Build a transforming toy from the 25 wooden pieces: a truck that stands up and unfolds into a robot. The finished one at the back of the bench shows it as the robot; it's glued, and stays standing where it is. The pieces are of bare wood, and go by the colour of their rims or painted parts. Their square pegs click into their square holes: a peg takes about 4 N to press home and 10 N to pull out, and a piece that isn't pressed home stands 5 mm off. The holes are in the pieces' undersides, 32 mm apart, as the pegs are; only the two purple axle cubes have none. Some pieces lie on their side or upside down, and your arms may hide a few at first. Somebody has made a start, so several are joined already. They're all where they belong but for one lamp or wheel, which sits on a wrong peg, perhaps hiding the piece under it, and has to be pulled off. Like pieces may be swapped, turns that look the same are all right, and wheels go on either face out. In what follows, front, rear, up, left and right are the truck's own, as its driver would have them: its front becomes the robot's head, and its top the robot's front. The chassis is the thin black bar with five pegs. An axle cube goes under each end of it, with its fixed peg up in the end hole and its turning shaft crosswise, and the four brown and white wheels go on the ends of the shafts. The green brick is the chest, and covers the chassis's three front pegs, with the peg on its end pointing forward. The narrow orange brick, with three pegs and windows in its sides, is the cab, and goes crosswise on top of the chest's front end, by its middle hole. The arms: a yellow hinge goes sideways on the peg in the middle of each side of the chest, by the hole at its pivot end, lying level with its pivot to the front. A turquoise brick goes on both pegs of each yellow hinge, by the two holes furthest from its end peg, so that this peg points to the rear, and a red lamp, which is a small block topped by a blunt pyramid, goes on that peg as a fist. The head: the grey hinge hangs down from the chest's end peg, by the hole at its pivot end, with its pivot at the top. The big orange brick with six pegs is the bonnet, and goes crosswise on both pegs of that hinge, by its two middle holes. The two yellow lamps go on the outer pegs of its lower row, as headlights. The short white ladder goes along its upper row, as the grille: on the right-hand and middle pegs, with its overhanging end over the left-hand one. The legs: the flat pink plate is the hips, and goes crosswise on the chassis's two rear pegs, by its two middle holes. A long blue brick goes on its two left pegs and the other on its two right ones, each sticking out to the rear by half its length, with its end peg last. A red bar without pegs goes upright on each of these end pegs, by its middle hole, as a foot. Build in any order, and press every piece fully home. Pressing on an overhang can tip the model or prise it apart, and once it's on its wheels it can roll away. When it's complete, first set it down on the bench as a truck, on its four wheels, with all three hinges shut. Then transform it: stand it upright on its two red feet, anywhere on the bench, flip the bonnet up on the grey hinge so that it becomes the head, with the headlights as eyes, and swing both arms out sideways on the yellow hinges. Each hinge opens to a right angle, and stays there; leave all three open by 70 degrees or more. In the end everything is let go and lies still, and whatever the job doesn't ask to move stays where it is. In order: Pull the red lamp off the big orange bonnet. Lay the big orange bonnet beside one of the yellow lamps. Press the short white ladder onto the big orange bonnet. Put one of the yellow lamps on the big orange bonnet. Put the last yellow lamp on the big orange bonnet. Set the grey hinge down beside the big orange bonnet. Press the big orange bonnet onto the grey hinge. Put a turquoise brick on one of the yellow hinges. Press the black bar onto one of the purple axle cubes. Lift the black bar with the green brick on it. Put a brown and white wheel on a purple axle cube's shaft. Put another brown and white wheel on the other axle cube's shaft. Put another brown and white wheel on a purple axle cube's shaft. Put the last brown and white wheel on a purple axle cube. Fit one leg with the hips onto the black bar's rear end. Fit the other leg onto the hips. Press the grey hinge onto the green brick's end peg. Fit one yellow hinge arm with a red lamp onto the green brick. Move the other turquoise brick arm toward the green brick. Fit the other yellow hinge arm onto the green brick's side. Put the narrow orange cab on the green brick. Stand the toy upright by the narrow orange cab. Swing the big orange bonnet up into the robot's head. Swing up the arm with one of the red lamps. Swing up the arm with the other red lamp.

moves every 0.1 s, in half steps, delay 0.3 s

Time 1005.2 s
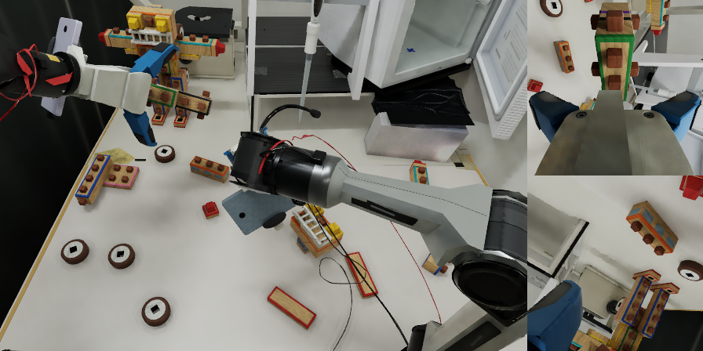C548 R499627381498568573416539462047 L461606391545561565525422557029

R503526498487518513500 L441446503515480496490
R500528497486520514500 L438438498516478495490
R498530497485524517500 L428430496518474494490
R492536496482528522500 L442424487519476492490
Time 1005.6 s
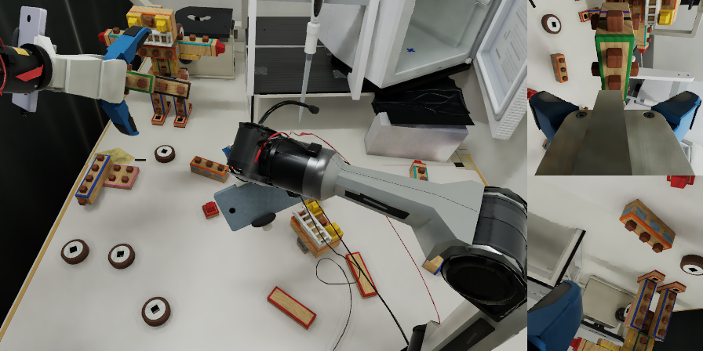C548 R498628381499572570410529468047 L452599391539557573517418555029

R487540493479532524500 L460420481521478491490
R480544490477532529500 L479440486515486493490
R476546486474534528500 L488464494510490497490
R473546485474534528500 L493482501507496499490
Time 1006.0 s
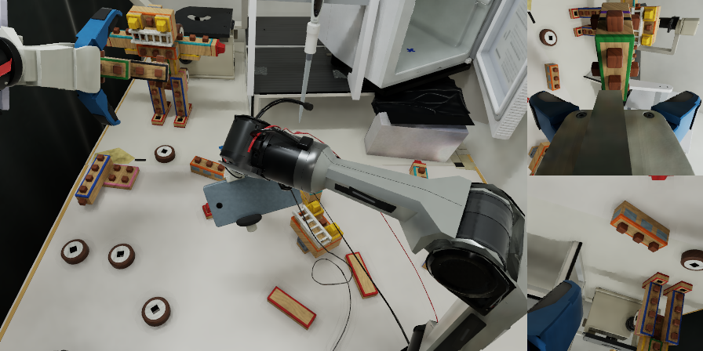C548 R496631382499576565404517478047 L443590389532551580509414551029

R469544484474534528500 L494484502507496499490
R468544482474534528500 L492482503507498499490
R468544482473534527500 L492482503507498499490
R467544480473534527500 L494486502506498501490
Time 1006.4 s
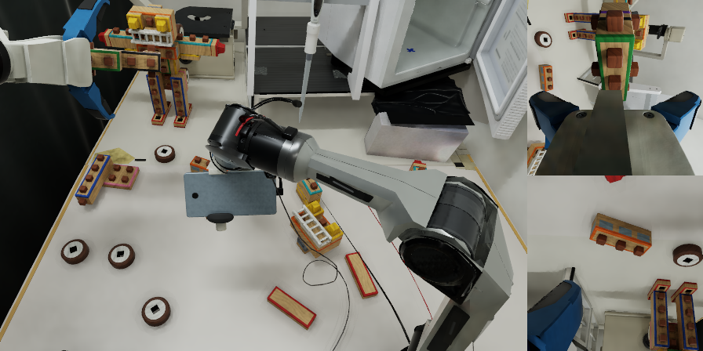C548 R491636380495582557400498495047 L442586388530548583505413549029

R466544479471532525500 L498490501
R464542477471534525500 L498494501
R463542478471534525500
R461540477471534525500
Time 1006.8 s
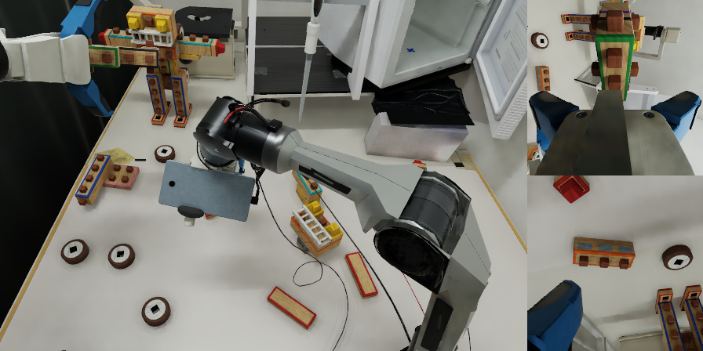C548 R484641378491587548403482514047 L442584388529546584505412547029

R460540475470534523500
R457538475470532523500
R456536473469532525500
R455534472467532523500
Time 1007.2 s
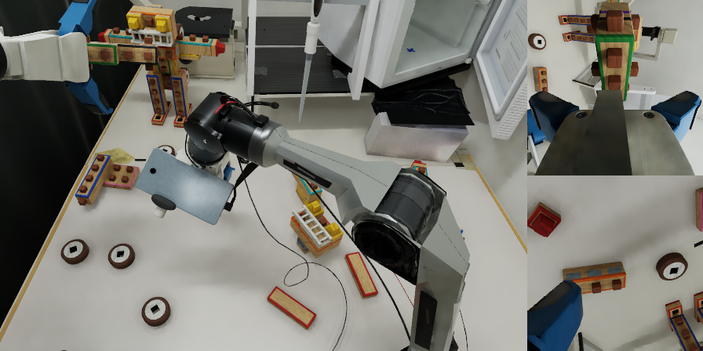C548 R477646376485591538411470535047 L441583388529545585505411546029

R452534471467532523500
R450534468466532522500
R446534464465532523500
R441536457463530521500
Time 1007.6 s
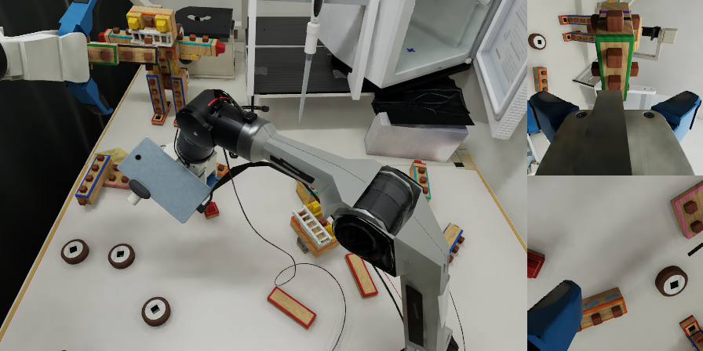C548 R470650373478593530422465552047 L441584388529545585505411546029

R437536453462530520500
R435536447461526518500
R433538438461524515500
R450532446467518510500
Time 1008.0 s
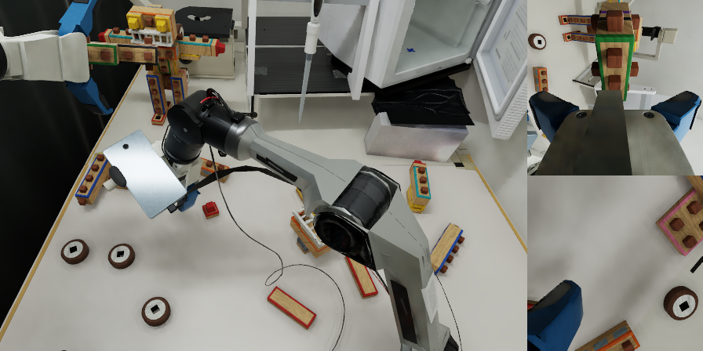C548 R460654369470593520438465570047 L441584388529545585505411546029

R450530440469514509500
R451530437469512509500
R451528437471512508500
R464524447477508506500
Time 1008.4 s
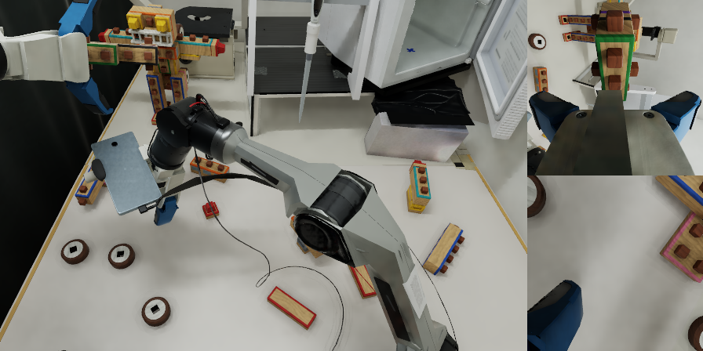C548 R449659363462592508454474585047 L441584388529545585505411546029

R469520454480506503500
R473516460481506502500
R475514461482506504500
R480514462483504501500
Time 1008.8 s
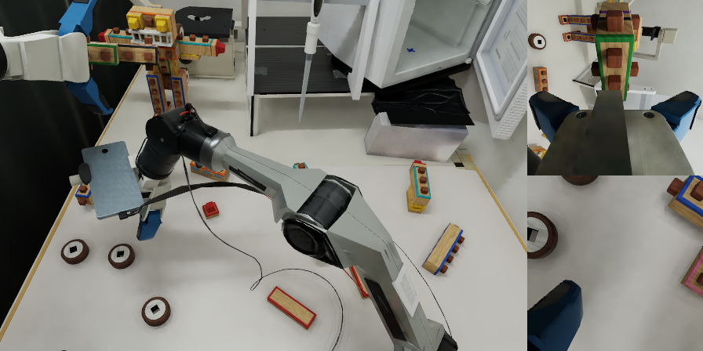C548 R442662356458591500461483590047 L441584388529545585505411546029

R484514464486502501500
R487514467486502501500
R488514469486502501500
R487516470487502500500
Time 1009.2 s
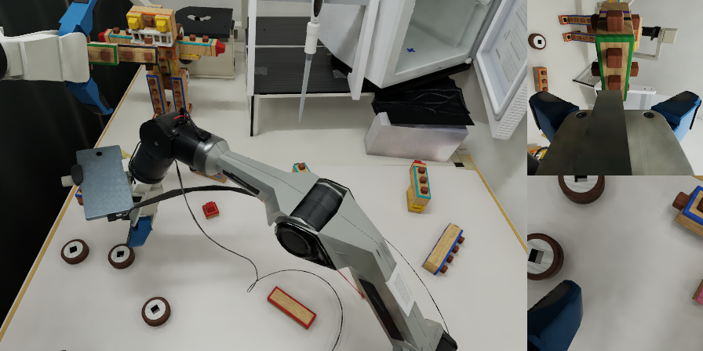C548 R438663353456590496465487593047 L441584388529545585505411546029

R487514470487502500500
R490510475490500500500
R495508478492500499500
R498506481492500499500
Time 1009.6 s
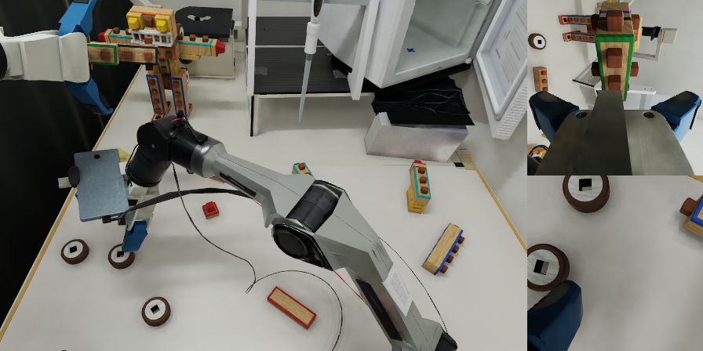C548 R437664351456589493466490594047 L441584388529545585505411546029

R499506483493498501500
R501508482493498498500
R502508483493498498500
R503508485
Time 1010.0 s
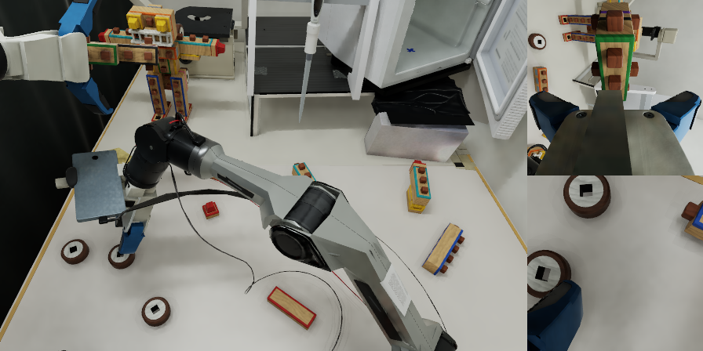C548 R436664350455589493468491594047 L441584388529545585505411546029

R501506489
R501502494
hold
hold
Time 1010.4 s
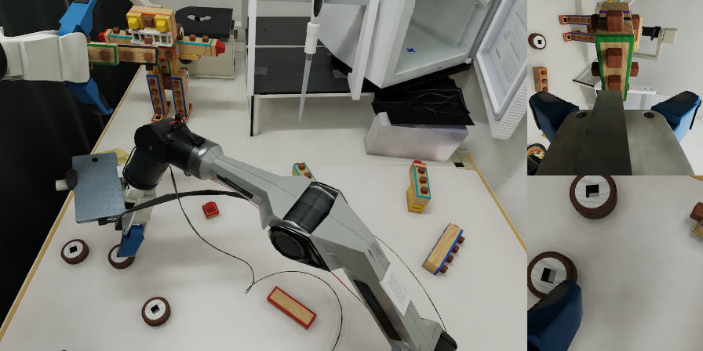C548 R436665348455589490467494594047 L441584388529545584505411546029

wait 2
R496520498501498502529
R492536496501496502529
R489536499501494502515
R484530502
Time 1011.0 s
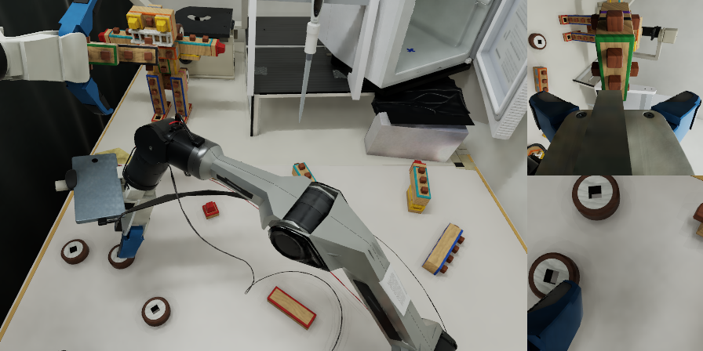C548 R436666347456589489467495594054 L441584388529545584505411546029

R485526504
R485520507
R485516507
R487516506
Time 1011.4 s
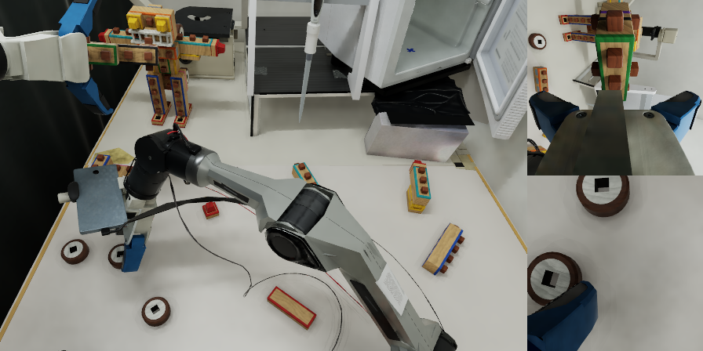C548 R436672346457589487464496593076 L441584388529545584505411546029

R488518504
R488518504
R489516506
R492510506
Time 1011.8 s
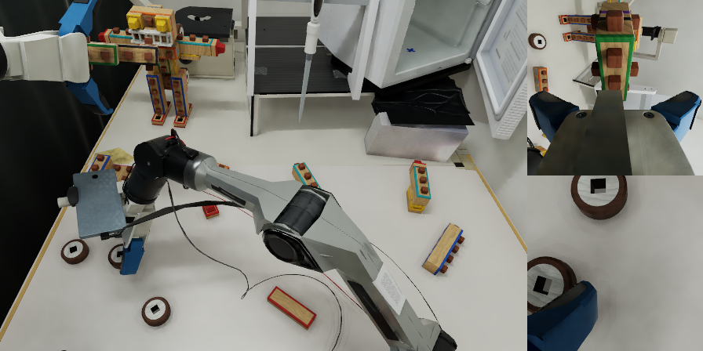C548 R434675346456589487464496593076 L441584388529545584505411546029

R495506507
R495502507
R495500507
R493500508
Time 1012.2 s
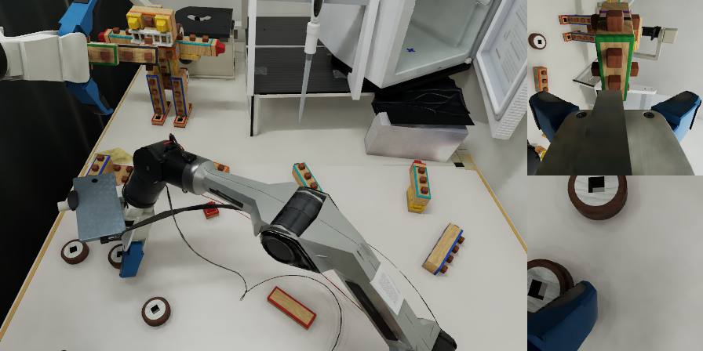C548 R434677345456589487464496593076 L441584388529545584505411546029

R493500508
R495498507
R498500504
hold
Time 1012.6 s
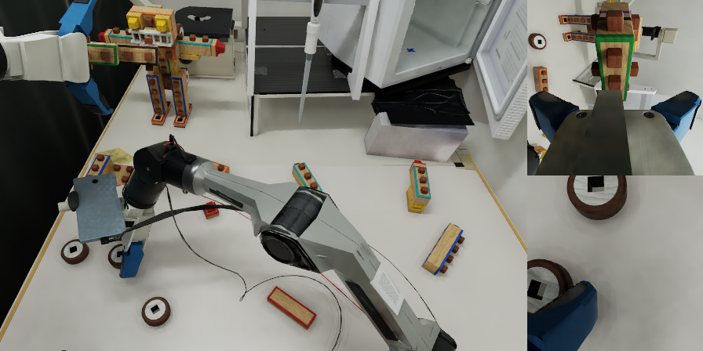C548 R433677346456589488464495593076 L441584388529545584505411546029

hold
hold
hold
R498498501501500502460
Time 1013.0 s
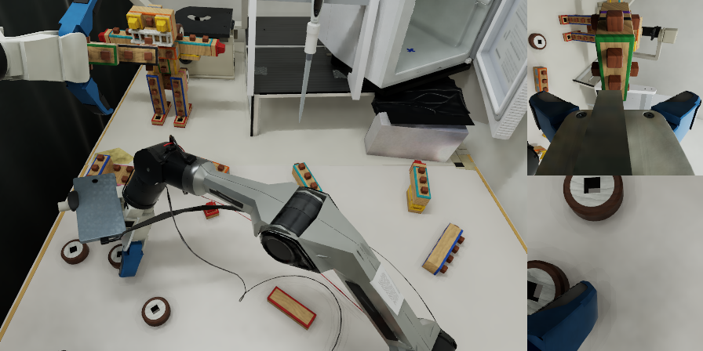C548 R433677346456589488464495593076 L441584388529545584505411546029

R498498501500500500460
R500496500500500500460
R500494500500500500460
R500496500500500500460
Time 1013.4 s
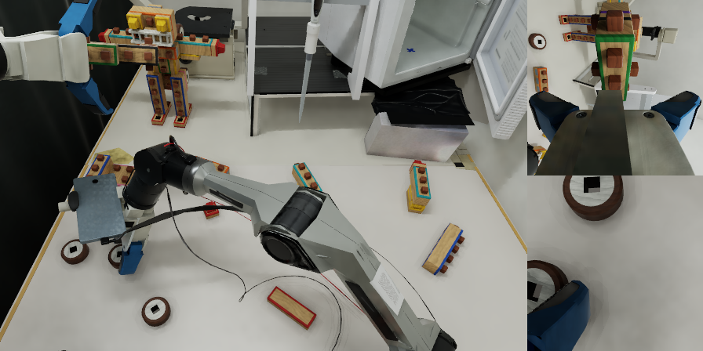C548 R433678346456589488464494593055 L441584388529545584505411546029

R500496500500500500460
hold
hold
R503474500
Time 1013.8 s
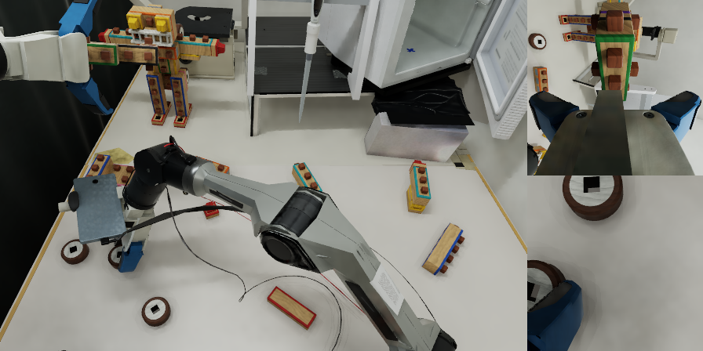C548 R433678346455589488464494593048 L441584388529545584505411546029

R504450499
R521432507498500501490
R538424513498500504490
R545428518499498506490
R554432521498500507490
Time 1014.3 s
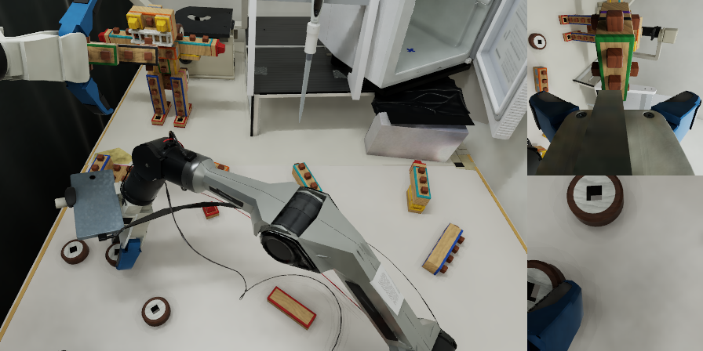C548 R433673346455588487464495593048 L441584388529545584505411546029

R561438516496500508490
R566440509495498507490
R547458504497498505490
R550458502496498508490
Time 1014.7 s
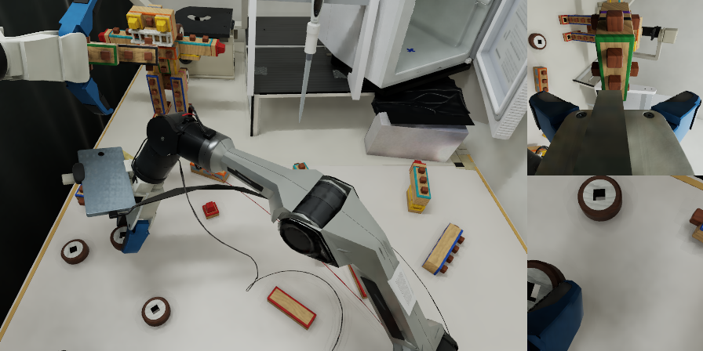C548 R437662348452587487464493593048 L441584388529545584505411546029

R557456498496500508490
R564448498496500511490
R545458503499502508490
R548458500500502510490 L513508494496500488490
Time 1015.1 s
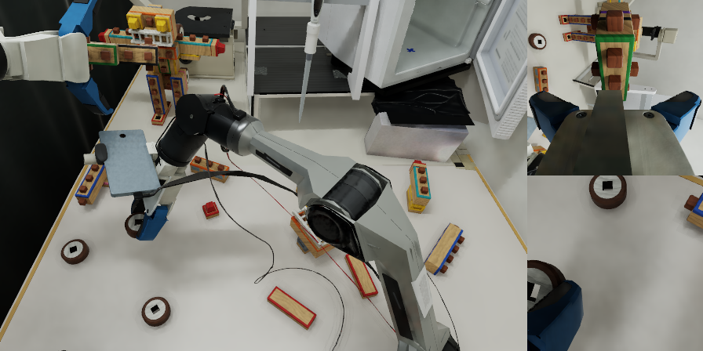C548 R446653350449585486464494593048 L441584388529545584505411546029

R558458493499500511490 L527518489491500479490
R565452489498500514490 L536522484486500473490
R546462497501502512490 L524506489494498479490
R549464492501502512490 L526498485495500478490
